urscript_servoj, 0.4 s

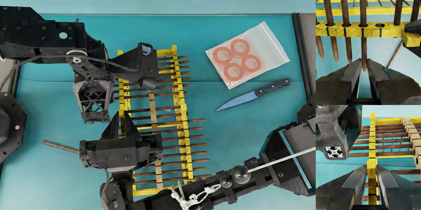R joints 22 49 -37 -69 99 108, -3 84 190, 94 11 -31, 10 -99 -5, 9. L joints 9 -1 17 -4 76 5, 40 128 176, -7 1 -100, -99 -10 7, 4. Camera -135 6 694, 29 1 -96, 0 -100 -1
servoj([0.3767, 0.8529, -0.6539, -1.2028, 1.7262, 1.8768]) # right
rq_move(216) # right
servoj([0.1643, -0.0174, 0.2883, -0.0680, 1.3184, 0.0922]) # left
rq_move(238) # left

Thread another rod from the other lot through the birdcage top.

servoj([0.3761, 0.8733, -0.6490, -1.1909, 1.7246, 1.8705]) # right
rq_move(255) # right
servoj([0.1593, 0.0404, 0.2180, -0.0662, 1.3274, 0.0903]) # left
rq_move(255) # left
